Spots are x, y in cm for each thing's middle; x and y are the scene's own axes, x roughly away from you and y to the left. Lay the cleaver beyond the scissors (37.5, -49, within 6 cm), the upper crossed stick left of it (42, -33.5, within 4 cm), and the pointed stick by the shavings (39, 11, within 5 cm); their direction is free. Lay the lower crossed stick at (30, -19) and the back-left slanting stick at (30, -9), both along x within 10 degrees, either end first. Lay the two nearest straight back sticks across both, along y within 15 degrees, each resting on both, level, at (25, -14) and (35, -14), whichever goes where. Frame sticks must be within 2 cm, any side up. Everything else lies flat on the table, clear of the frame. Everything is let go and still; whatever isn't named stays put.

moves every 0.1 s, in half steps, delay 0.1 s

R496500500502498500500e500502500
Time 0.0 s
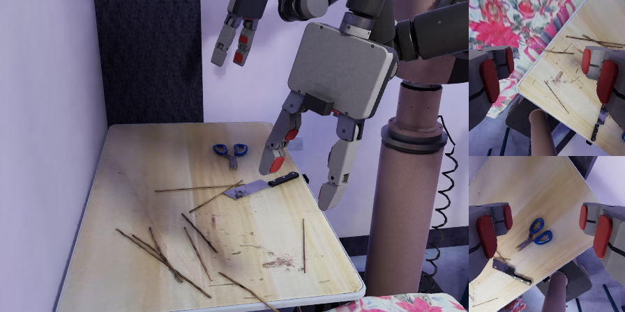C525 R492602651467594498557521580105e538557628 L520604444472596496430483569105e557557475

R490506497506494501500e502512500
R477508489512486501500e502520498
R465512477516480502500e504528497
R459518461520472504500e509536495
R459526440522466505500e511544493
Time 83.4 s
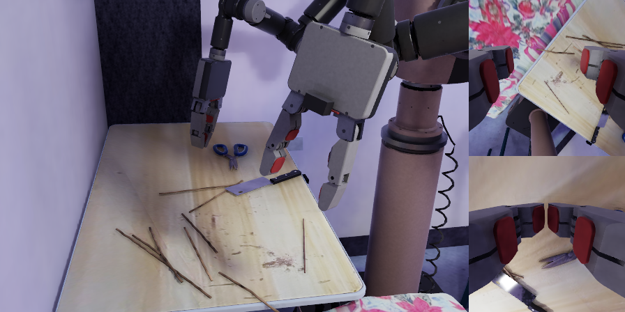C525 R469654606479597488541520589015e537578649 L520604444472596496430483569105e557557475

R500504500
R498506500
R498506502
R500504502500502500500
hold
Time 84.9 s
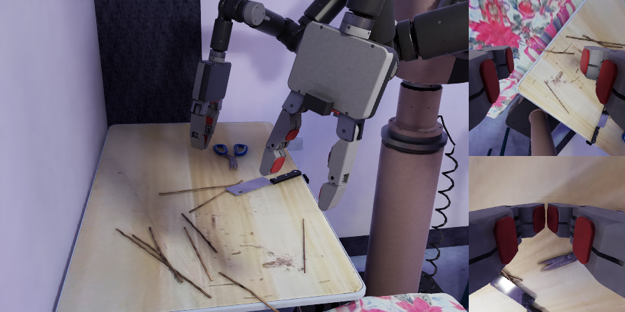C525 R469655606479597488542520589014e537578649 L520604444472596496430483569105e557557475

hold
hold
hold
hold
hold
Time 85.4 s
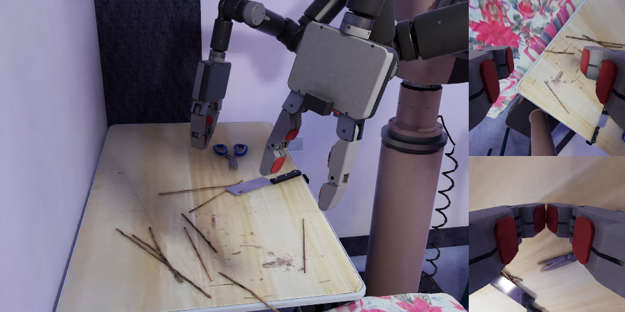C525 R469655607479597488542520589013e537578649 L520604444472596496430483569105e557557475

hold
hold
hold
hold
hold
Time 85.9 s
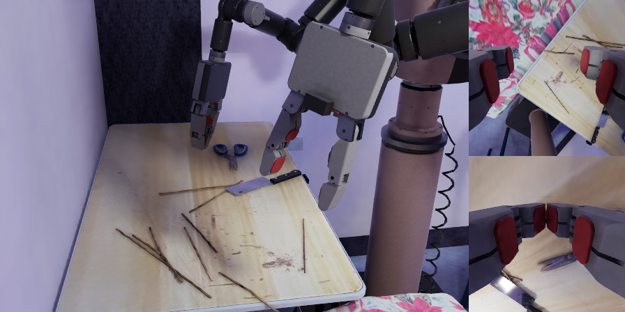C525 R469655607479597488542520589014e537578649 L520604444472596496430483569105e557557475

hold
hold
hold
hold
hold
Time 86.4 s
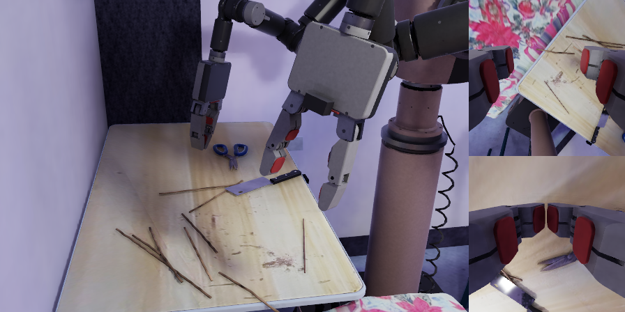C525 R469655607479597488542520589015e537578649 L520604444472596496430483569105e557557475

hold
hold
hold
hold
hold
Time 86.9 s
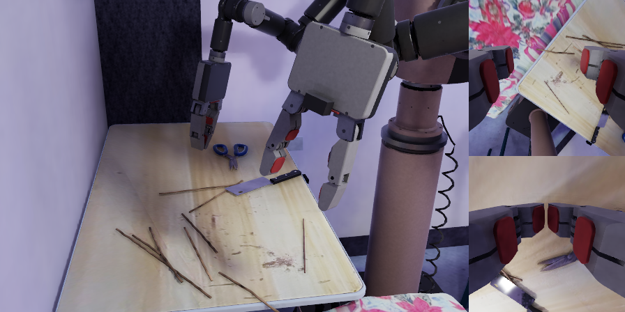C525 R469655607479597488542520589015e537578649 L520604444472596496430483569105e557557475

hold
hold
hold
hold
hold
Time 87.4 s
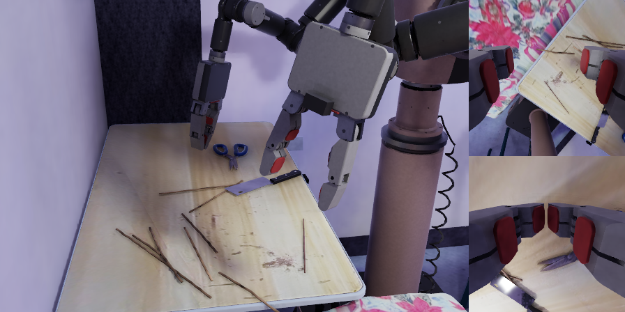C525 R469655607479597488542520589015e537578649 L520604444472596496430483569105e557557475

hold
hold
hold
hold
hold
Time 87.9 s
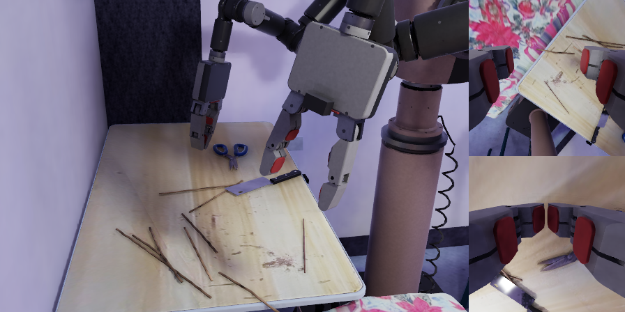C525 R469655607479597488542520589014e537578649 L520604444472596496430483569105e557557475

hold
hold
hold
hold
hold
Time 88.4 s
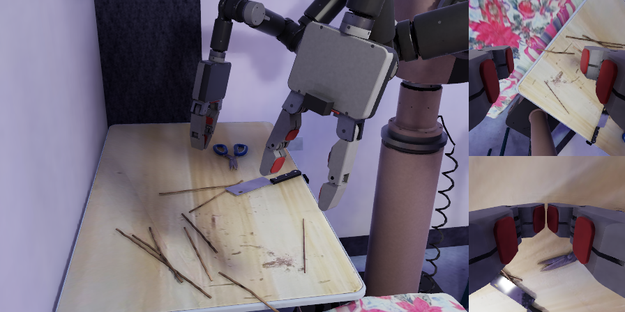C525 R469655607479597488542520589014e537578649 L520604444472596496430483569105e557557475

hold
hold
hold
hold
hold
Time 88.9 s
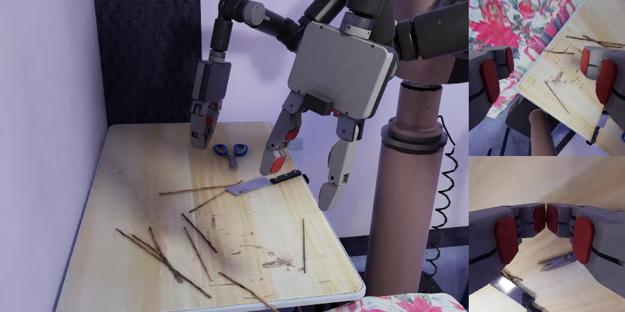C525 R469655607479597488542520589013e537578649 L520604444472596496430483569105e557557475

hold
hold
hold
hold
hold
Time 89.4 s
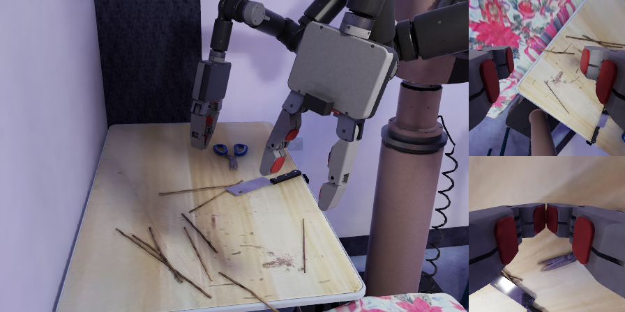C525 R469655607479597488542520589014e537578649 L520604444472596496430483569105e557557475

hold
hold
hold
hold
hold
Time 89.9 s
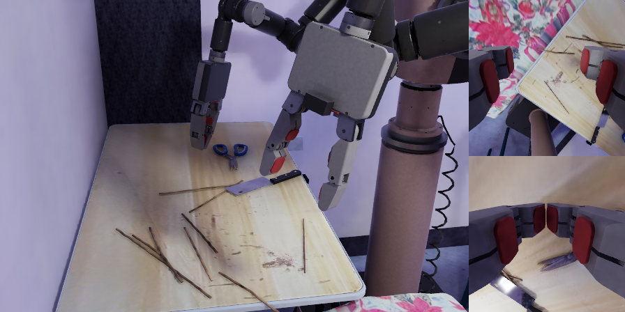C525 R469655607479597488542520589014e537578649 L520604444472596496430483569105e557557475

hold
hold
hold
hold
hold
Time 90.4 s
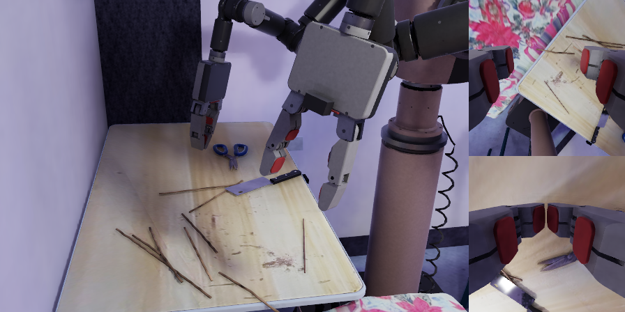C525 R469655607479597488542520589015e537578649 L520604444472596496430483569105e557557475

hold
hold
hold
hold
hold
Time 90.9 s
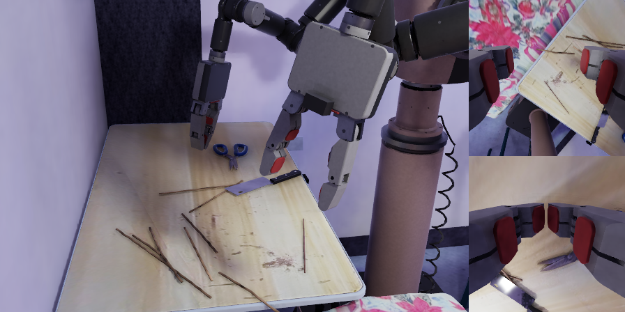C525 R469655607479597488542520589015e537578649 L520604444472596496430483569105e557557475

hold
hold
hold
hold
hold
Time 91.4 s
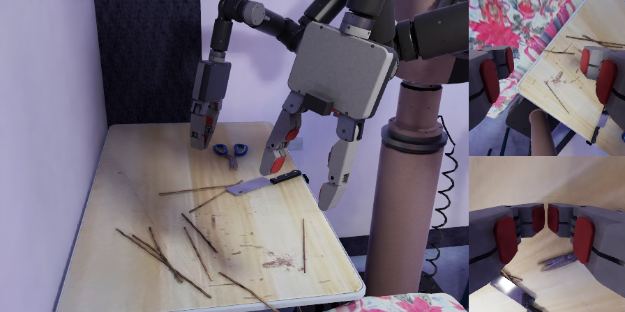C525 R469655607479597488542520589015e537578649 L520604444472596496430483569105e557557475

hold
hold
hold
hold
hold
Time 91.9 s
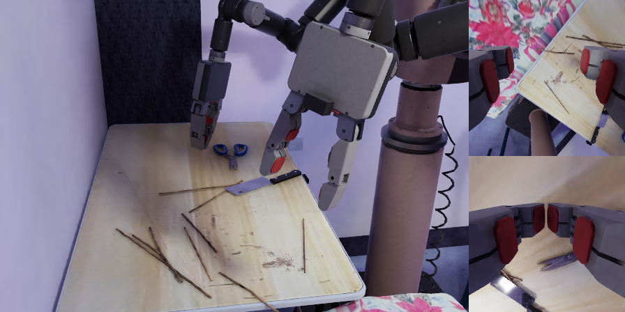C525 R469655607479597488542520589014e537578649 L520604444472596496430483569105e557557475

hold
hold
hold
hold
hold
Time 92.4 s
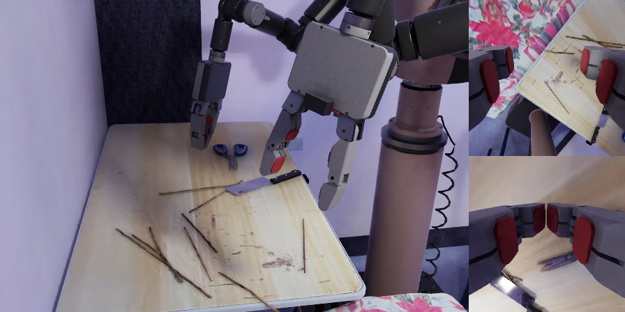C525 R469655607479597488542520589014e537578649 L520604444472596496430483569105e557557475

hold
hold
hold
hold
hold
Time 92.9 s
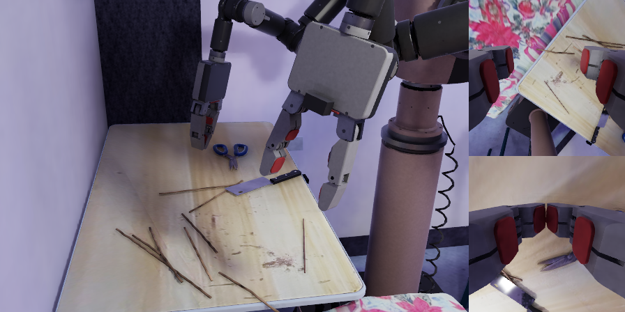C525 R469655607479597488542520589013e537578649 L520604444472596496430483569105e557557475

hold
hold
hold
hold
hold
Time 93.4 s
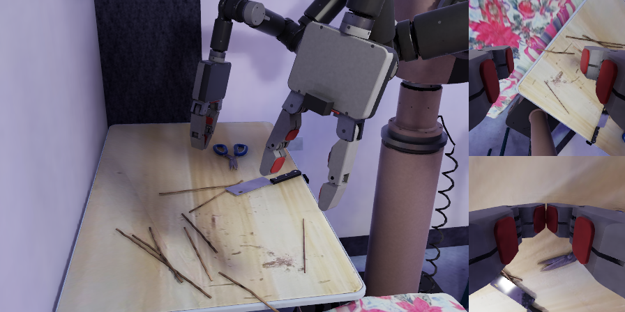C525 R469655607479597488542520589014e537578649 L520604444472596496430483569105e557557475

hold
hold
hold
hold
hold
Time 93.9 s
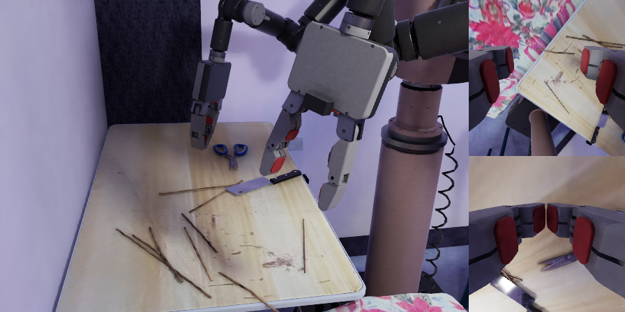C525 R469655607479597488542520589014e537578649 L520604444472596496430483569105e557557475

hold
hold
hold
hold
hold
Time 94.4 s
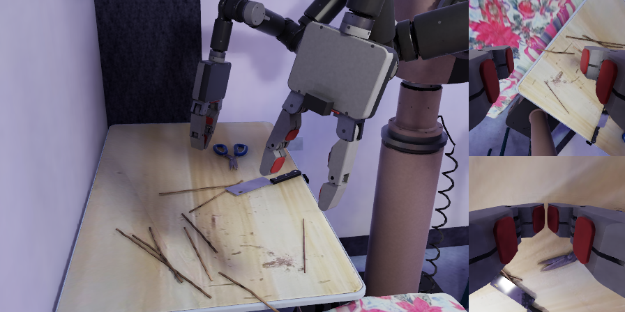C525 R469655607479597488542520589015e537578649 L520604444472596496430483569105e557557475

hold
hold
hold
hold
hold
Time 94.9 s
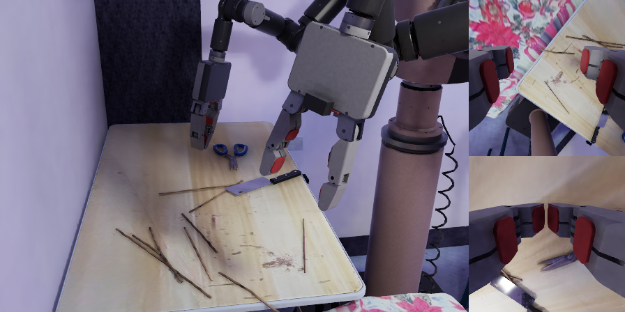C525 R469655607479597488542520589015e537578649 L520604444472596496430483569105e557557475

hold
hold
hold
hold
hold
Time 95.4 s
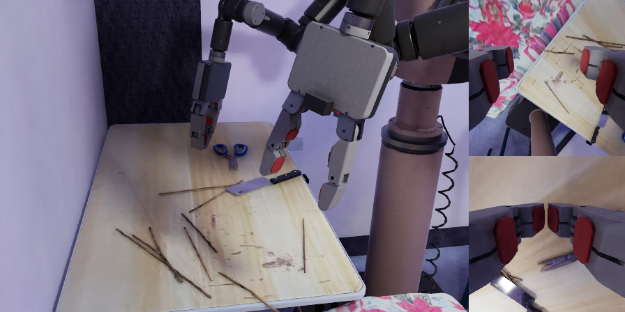C525 R469655607479597488542520589015e537578649 L520604444472596496430483569105e557557475

hold
hold
hold
hold
hold
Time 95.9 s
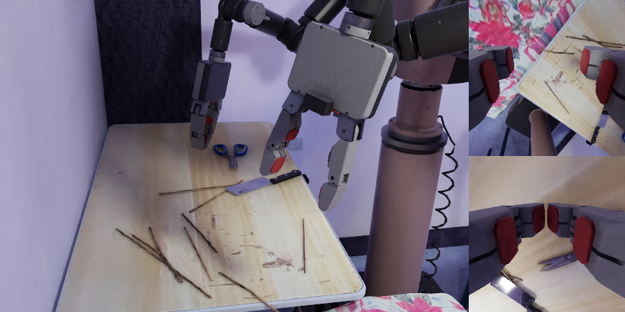C525 R469655607479597488542520589014e537578649 L520604444472596496430483569105e557557475

hold
hold
hold
hold
hold
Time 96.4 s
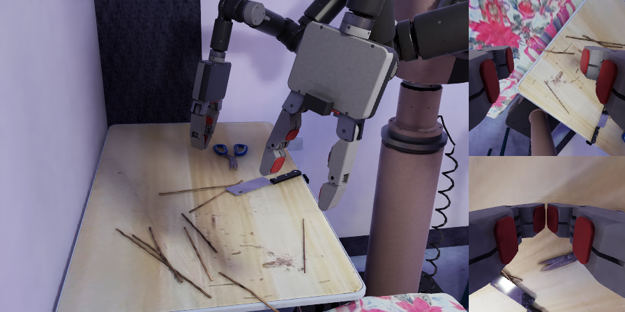C525 R469655607479597488542520589014e537578649 L520604444472596496430483569105e557557475

hold
hold
hold
hold
hold
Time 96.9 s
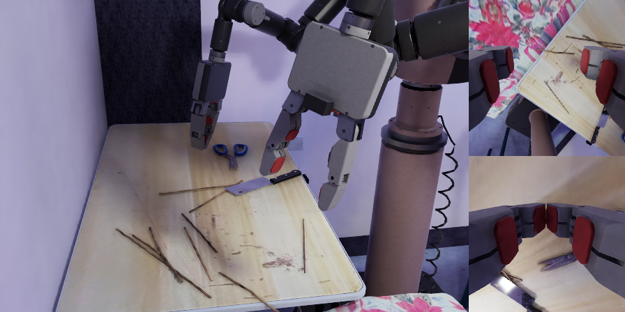C525 R469655607479597488542520589014e537578649 L520604444472596496430483569105e557557475

hold
hold
hold
R496502469494500503500e504506499
R489500394477504509500e512518487
